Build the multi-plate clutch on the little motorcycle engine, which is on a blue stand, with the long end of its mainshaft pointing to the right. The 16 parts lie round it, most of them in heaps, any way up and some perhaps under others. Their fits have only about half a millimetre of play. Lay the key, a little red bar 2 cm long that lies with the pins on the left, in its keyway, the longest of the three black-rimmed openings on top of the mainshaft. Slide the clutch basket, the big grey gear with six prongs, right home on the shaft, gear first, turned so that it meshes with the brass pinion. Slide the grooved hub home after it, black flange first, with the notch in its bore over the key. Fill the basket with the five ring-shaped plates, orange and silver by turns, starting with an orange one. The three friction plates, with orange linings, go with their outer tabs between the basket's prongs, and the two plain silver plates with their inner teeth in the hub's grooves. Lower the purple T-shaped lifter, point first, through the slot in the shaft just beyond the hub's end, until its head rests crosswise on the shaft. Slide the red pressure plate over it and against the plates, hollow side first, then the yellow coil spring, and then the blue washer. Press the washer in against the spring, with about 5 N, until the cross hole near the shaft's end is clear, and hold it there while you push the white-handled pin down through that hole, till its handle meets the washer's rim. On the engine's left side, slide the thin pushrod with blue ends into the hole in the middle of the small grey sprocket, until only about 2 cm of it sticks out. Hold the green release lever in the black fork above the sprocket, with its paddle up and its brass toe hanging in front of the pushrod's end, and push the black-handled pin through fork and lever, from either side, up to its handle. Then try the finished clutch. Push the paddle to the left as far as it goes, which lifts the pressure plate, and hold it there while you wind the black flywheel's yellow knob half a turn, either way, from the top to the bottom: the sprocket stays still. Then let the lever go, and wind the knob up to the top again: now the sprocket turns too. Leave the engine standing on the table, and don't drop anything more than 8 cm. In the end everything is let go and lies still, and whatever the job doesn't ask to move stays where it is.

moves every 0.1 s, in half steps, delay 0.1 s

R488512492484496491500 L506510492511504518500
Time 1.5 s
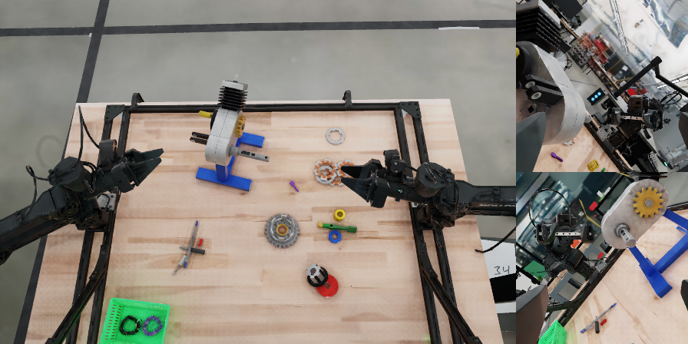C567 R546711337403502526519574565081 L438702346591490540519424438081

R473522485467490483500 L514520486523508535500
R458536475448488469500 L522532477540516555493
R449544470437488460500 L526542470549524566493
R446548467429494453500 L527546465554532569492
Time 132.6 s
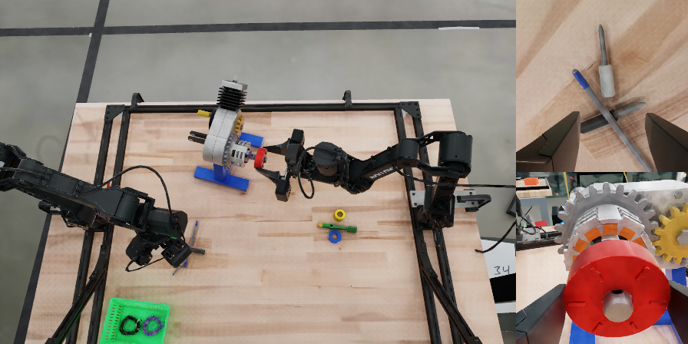C567 R496724354406516529529499596058 L440748299522595476431532564039

R490500502
R490498505
R490498505
R492500504
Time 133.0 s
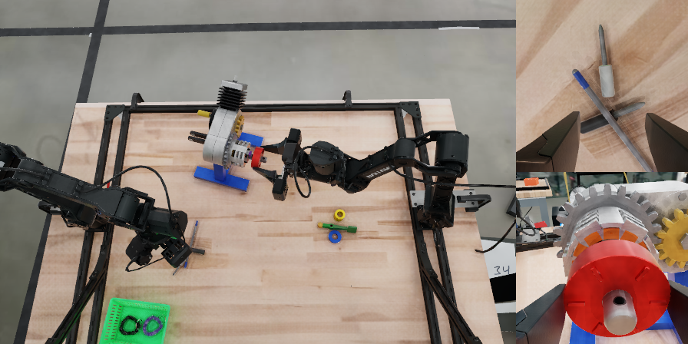C567 R494724354406516529529499596058 L440748299522595476431532564039

R493498502
R493498505
R490498502
R490502502
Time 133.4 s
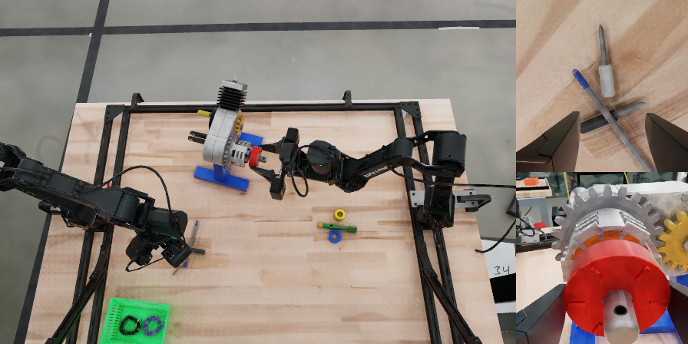C567 R493724355406516529529499596058 L440748299522595476431532564039

R493498502
R495498503
R493498502
R492500504
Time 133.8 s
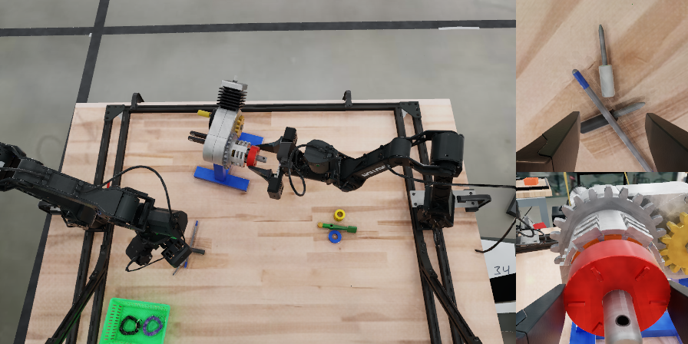C567 R491724355406516529529499596058 L440748299522595476431532564039

R493500505
R493500505
R493498502
R496500502
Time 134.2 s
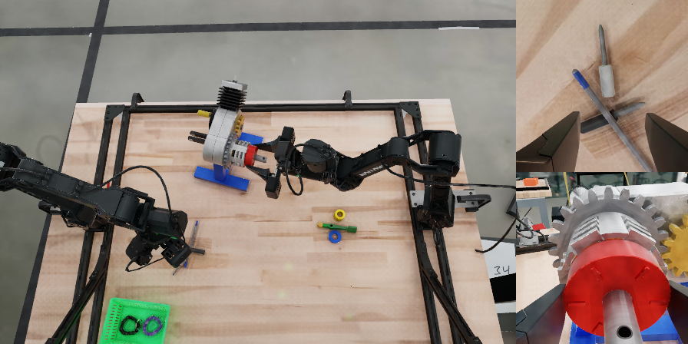C567 R490724356406516529529499596058 L440748299522595476431532564039

hold
hold
hold
R499498502502500501514
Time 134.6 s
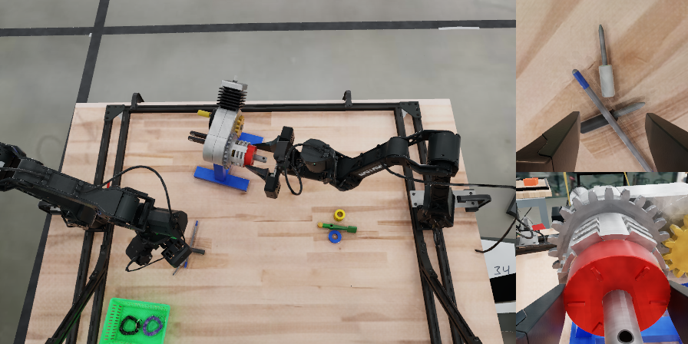C567 R489724356406516529529499596058 L440748299522595476431532564039

R500500500500500500511
R502498501500500500508
hold
hold
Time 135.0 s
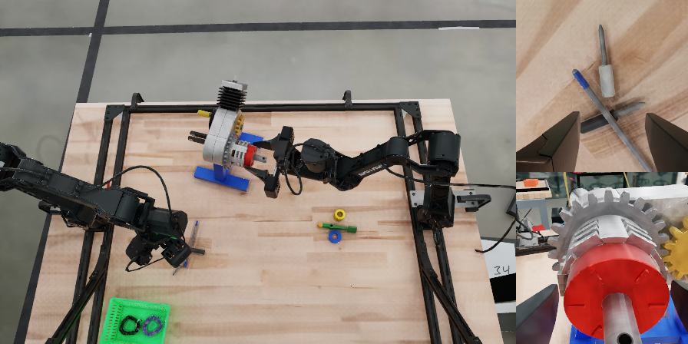C567 R489724356406515529529499596068 L440748299522595476431532564039

hold
R521504491500500494500
R543508484498498487500
R565522466491492461495
R580540455485490437495
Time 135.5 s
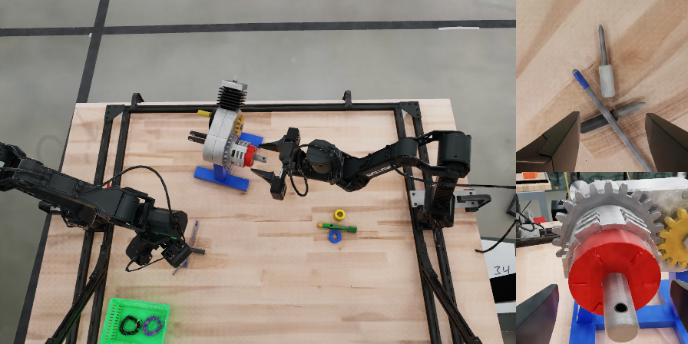C567 R495724354407522528529499596067 L440748299522595476431532564039

R595552444482488422491
R604552439483486418494
R609548440485484416491
R610550439486484415494
